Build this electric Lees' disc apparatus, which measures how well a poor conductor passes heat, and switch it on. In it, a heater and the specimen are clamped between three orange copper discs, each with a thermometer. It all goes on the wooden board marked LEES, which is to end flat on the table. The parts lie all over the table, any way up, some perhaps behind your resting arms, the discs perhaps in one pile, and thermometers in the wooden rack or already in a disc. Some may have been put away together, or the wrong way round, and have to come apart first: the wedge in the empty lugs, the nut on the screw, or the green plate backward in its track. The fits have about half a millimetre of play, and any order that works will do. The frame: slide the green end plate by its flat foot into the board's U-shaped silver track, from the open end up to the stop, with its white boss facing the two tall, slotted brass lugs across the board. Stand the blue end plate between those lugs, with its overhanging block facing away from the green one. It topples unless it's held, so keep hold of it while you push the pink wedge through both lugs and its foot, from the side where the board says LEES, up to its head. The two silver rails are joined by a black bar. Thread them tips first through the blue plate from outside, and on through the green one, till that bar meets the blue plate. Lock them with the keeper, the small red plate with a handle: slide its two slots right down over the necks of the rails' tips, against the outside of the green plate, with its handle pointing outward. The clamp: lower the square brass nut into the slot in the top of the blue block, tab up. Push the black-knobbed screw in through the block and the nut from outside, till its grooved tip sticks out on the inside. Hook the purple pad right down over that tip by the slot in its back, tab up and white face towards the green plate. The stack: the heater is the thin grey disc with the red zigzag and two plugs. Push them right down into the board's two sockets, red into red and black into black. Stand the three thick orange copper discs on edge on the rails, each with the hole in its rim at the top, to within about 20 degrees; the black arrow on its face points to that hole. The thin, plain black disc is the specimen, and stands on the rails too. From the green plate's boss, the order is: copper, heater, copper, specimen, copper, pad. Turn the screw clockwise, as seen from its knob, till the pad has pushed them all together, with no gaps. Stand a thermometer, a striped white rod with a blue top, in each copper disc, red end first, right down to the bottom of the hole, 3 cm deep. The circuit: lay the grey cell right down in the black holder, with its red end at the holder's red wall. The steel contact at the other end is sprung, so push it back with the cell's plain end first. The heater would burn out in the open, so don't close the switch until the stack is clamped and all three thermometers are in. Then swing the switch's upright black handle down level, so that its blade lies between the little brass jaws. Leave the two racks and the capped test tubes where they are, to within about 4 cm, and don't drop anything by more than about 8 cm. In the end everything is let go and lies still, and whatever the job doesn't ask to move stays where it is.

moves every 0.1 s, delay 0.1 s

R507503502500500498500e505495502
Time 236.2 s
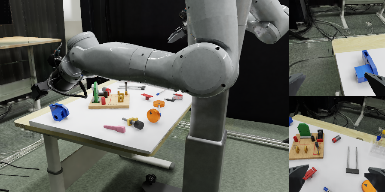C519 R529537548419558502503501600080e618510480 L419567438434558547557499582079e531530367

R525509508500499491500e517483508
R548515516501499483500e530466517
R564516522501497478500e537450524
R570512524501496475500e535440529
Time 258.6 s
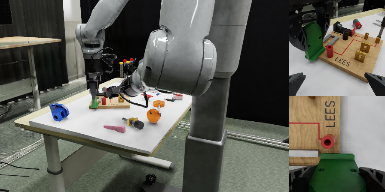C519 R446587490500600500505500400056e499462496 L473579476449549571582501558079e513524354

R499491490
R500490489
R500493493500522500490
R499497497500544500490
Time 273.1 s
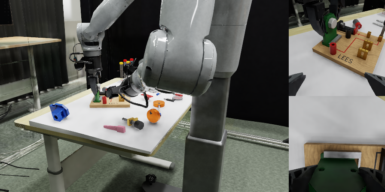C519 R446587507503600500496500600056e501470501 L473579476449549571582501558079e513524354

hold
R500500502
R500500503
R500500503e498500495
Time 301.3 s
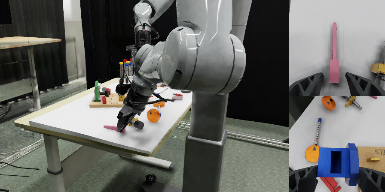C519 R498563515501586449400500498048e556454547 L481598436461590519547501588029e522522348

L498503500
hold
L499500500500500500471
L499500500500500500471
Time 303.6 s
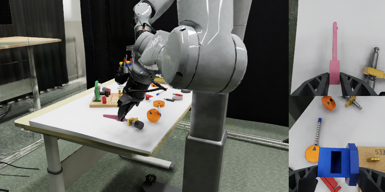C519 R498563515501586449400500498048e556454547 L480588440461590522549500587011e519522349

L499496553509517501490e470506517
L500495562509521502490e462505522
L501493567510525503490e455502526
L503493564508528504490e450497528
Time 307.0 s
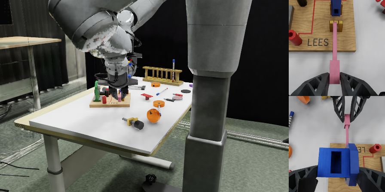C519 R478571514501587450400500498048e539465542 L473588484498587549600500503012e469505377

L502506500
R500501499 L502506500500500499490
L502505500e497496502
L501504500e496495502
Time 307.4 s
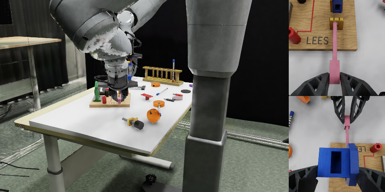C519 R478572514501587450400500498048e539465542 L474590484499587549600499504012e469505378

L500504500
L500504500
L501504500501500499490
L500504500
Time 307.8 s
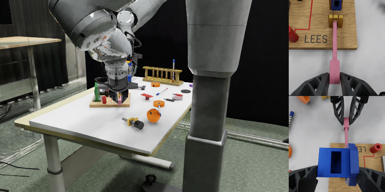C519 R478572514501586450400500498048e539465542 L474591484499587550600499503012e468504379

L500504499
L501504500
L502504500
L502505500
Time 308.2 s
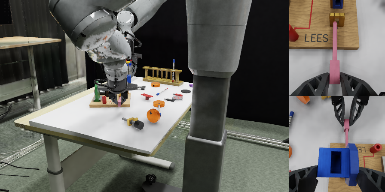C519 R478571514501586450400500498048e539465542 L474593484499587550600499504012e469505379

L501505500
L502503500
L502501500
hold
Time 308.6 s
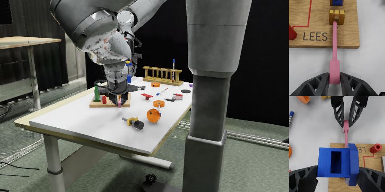C519 R478572513501586450400499498048e538466541 L474594484499587550600499504012e469505379

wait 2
R500501500
R500502500
R500503500
R500503500
R500503500
R500503501
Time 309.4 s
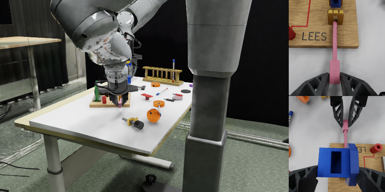C519 R478573513501586450400499498048e538466541 L474594484499587550600499503012e469505379

R500504501
R501505501
R501503500
R501503500
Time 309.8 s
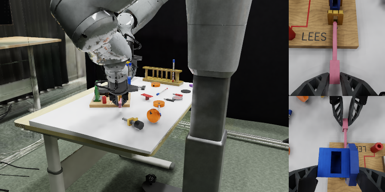C519 R478574513501586450400499498048e538467541 L474594484499587550600499503012e469505379

R500504500
R501505500
R501504500
R501504500
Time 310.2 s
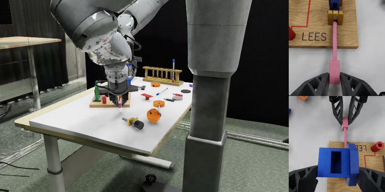C519 R478575513501586450400499498048e537468541 L474594484499587550600499503012e469505379

R501504500
R501505500
R501505500
R501505500
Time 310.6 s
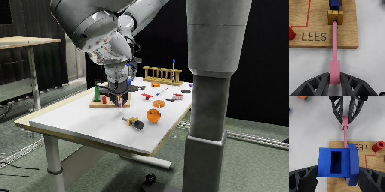C519 R478577513500586450400499498048e537469540 L474594484499587550600499503012e469505379

R501504500
R501505500
R501505500
R502504500
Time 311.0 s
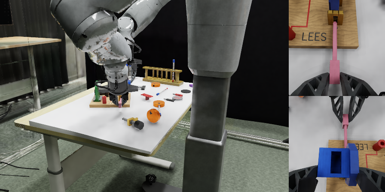C519 R478578513500586450400499498048e536469540 L474594484499587550600499503012e469505379

R502504500
R501505500
R501504500
R501503500
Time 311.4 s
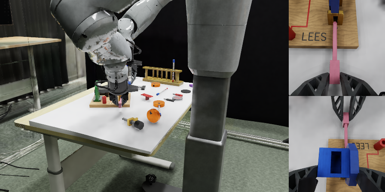C519 R478580513501586450400499498048e536470539 L474594484499587550600499503012e469505379

R501503500
R501503500
R502502500
hold
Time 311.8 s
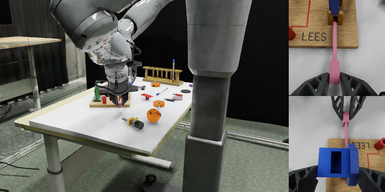C519 R478580513501586450400499498048e535471539 L474594484499587550600499503012e469505379

hold
R501500500
R502499500501500500490
hold
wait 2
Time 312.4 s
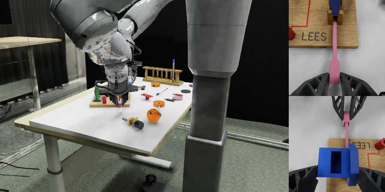C519 R478580513500587450400499498048e536470540 L474594484499587550600499503012e469505379

hold
L500500501
L500500502
L500500503
L499500503
L499500503
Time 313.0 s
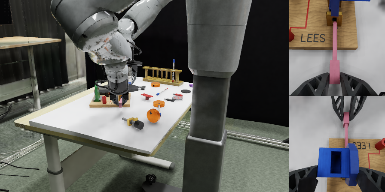C519 R478580513500587450400499498048e536470540 L475594485500587550600499503012e469505380

L499500504
L499500504
L499500504
L499500504
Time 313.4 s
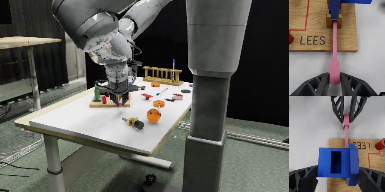C519 R478580513500587450400499498048e536470540 L474594486499587550600499503012e469506381

L499499505
L499499506
L500499507
L500499508
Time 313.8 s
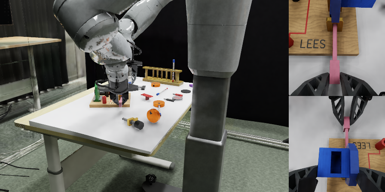C519 R478580513500587450400499498048e536470540 L474594488499587550600499503012e469506383

L499499509
L499499510
L499500510
L499499511
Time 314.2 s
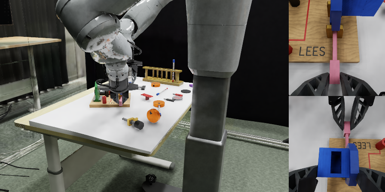C519 R478580513501587450400499498048e536470540 L474594491499587550600499503012e469506386

L500499511
L500499511
L499500511e498496512
L499500510e498496512
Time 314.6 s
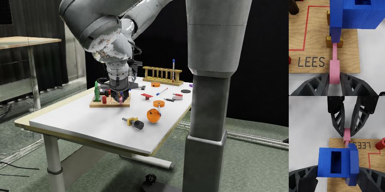C519 R478580513501587451400499498048e536470540 L474594495500587550600498504012e470506390

L499500510
L499500509
L499500509
L499500505
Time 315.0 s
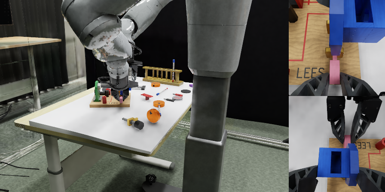C519 R478580513501587451400499498048e536470540 L474594499499587550600499503012e470506394

L499500504
L500500504
L500500504
L499500504
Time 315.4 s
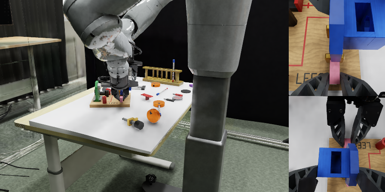C519 R478580514501587451400499498048e536470540 L474594500499587550600499503012e470506395

L499500505
L499500505
L499500506
R499500497 L500500500
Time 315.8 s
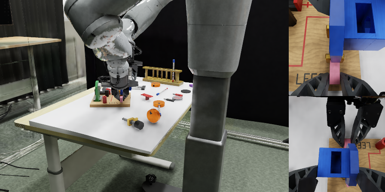C519 R478580514500587451400499498048e536470540 L474594501500587549600499503012e470506396

R499500497 L500500500
R499500496
R499500497
R499500497
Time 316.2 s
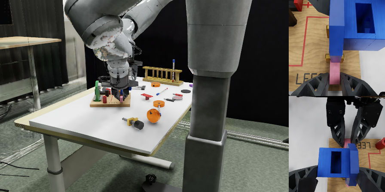C519 R478580514500587451400499498048e536470540 L474594501499587550600499503012e470506396

R500500498 L499500500500500500515
R500500500 L499500500499500500515
R500500500500500500515 L499497498499500500512
R500500500501500500515 L499493496
R500497502501500500513 L499488494
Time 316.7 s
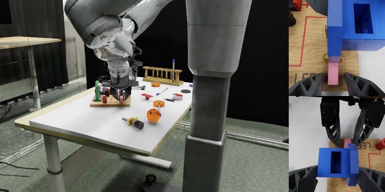C519 R478580514501587450400499498060e536470540 L475593501500587549600498503025e470505395

R500494506 L498486493
R500490509 L498482491
R500487509 L498479489
R499489508 L498480493
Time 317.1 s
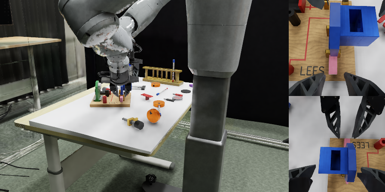C519 R478576516501587451400500498061e537468540 L475587497500587549600499503025e468503392

R499492507 L498482499e490487497
R500493505 L498484501e490486500
R500493505 L496485500
R500494505 L498486498
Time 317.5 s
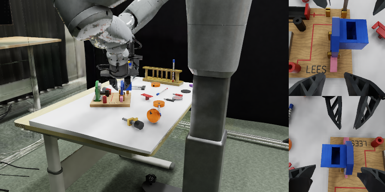C519 R478573518501587451400499497061e538466541 L475581497500587549600498503025e465500390

R500495505 L498487499
R500495504 L498487500
R500495503 L498489500500500500525e492486501
R499496502 L498490500500500500525e491484502
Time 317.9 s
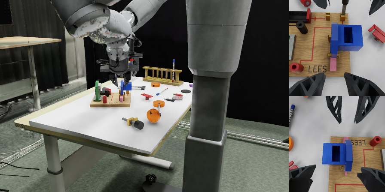C519 R478571519501587451400499498061e539465542 L475576497501587549600497503035e464498389

R500496502 L496491499500500502515
R500497501 L498492499
R500497502 L499493499
R500497501 L497493500e494488502
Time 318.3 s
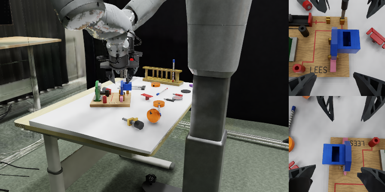C519 R478570519501587451400499497061e540465542 L475573496500587549600499503049e461494389

R500497502 L498494500e493486503
R500498502 L497495499
R500498502 L500495499
R500498501 L499495499
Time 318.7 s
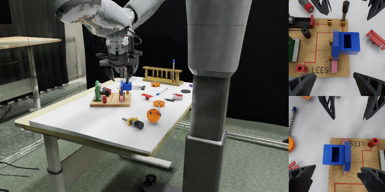C519 R478569519501587451400499497061e540464542 L475571497500587550600499503049e460491390

R500498501 L498496499
R500499502 L497495500e495489503
R500499502 L498495500e494487503
R500498502 L497495499
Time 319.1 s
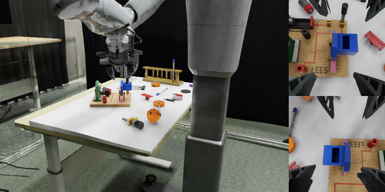C519 R478568519501587451400499497061e540464542 L474569496500587549600498504049e459489390

R500498502 L500496500
R500498501 L500496500
L499496499
R500499502 L499495500e496490502
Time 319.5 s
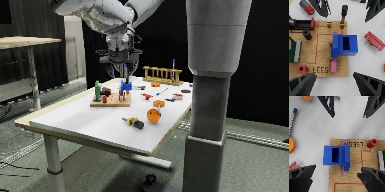C519 R478567519501587451400499497061e540463542 L475568496500587549600499503049e458487391

R500499502 L498496500e496489503
R500499502 L497498499
hold
hold
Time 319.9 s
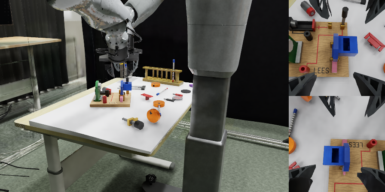C519 R478567519501587451400499497061e541463542 L474567496500587549600499503049e457485391

hold
hold
hold
L494501490e498496491
L483501468e495489470
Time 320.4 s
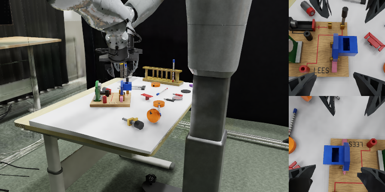C519 R478567519500587451400499498061e541463543 L474567495500587550600499503049e457483387

L475501451e496483453
L480499457e498485459
L493499479e500493480
L500499495
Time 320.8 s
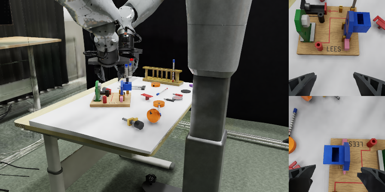C519 R478567519500587451400499498061e541463543 L467567480499587549600499504049e456480377

hold
hold
hold
R500480500
R500460500
